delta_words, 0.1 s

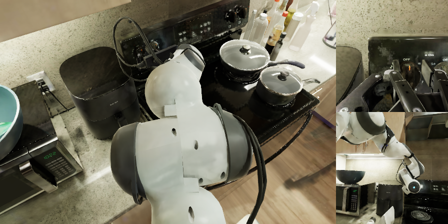R -107 575 746, -56 1 83, 83 1 56, 37. Camera 883, 0 80 60, 100 0 0

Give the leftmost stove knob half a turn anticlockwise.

R left 6 down 26 away 8 tipnear 1 cw 2 tipright 2 close 1
